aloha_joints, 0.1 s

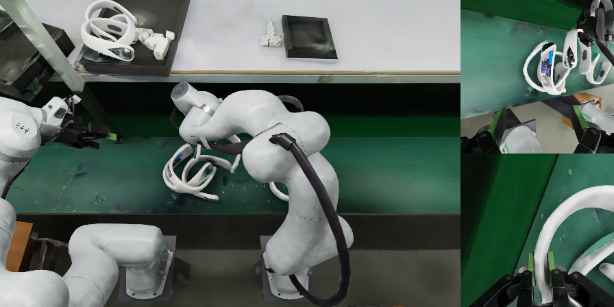R joints 21 25 16 -110 -30 128 123, 524 38 120, 14 -26 -96, -92 -40 -2, 19. L joints -1 -42 34 -146 -12 106 23, 332 376 352, 21 -51 -83, 5 -84 53, 88. Camera -102 -48 1116, 46 0 -89, 0 -100 0
[-0.019, -0.740, 0.590, -2.552, -0.214, 1.856, 0.406, 1.00, 0.372, 0.439, 0.274, -1.928, -0.516, 2.239, 2.147, 0.22]

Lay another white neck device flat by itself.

[-0.019, -0.740, 0.590, -2.552, -0.214, 1.856, 0.406, 1.00, 0.358, 0.401, 0.290, -1.949, -0.473, 2.218, 2.104, 0.00]
